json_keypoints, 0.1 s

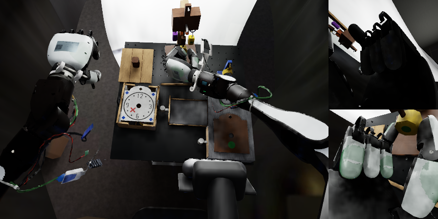R 631 43 74, 77 0 -64, -2 -100 -2, 30, tips 40 99 69, 43 46 77, 23 76 1, 39 72 -12, 53 71 -25. L 444 293 248, 36 -55 -75, 92 10 37, 28, tips 33 -100 75, 36 -49 83, 15 -76 10, 30 -76 -4, 44 -76 -15. Camera 114 81 784, 36 2 -93, 6 -100 0
{"right": {"points": [538.9, 42.4, 151.5, 631.2, 67.7, 74.9, 630.3, 17.4, 73.7], "thumb": [40.1, 99.3, 68.7], "index": [43.3, 46.4, 76.9], "middle": [23.1, 75.7, 0.5], "ring": [38.8, 72.2, -11.7], "little": [52.9, 71.0, -25.4]}, "left": {"points": [400.9, 359.2, 338.1, 466.7, 295.5, 256.9, 422.1, 290.8, 238.8], "thumb": [33.3, -99.6, 75.5], "index": [36.1, -48.7, 82.8], "middle": [14.8, -76.4, 9.9], "ring": [30.5, -76.2, -3.8], "little": [43.9, -76.4, -14.8]}}

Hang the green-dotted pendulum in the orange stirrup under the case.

{"right": {"points": [541.5, 44.7, 147.6, 633.8, 55.7, 71.0, 633.5, 35.7, 70.5], "thumb": [40.1, 99.4, 68.7], "index": [43.3, 46.3, 77.0], "little": [53.3, 71.1, -24.9]}, "left": {"points": [399.8, 360.6, 337.3, 468.3, 297.6, 257.0, 419.1, 292.3, 237.0], "thumb": [33.4, -98.8, 75.3], "index": [36.1, -48.9, 82.8]}}
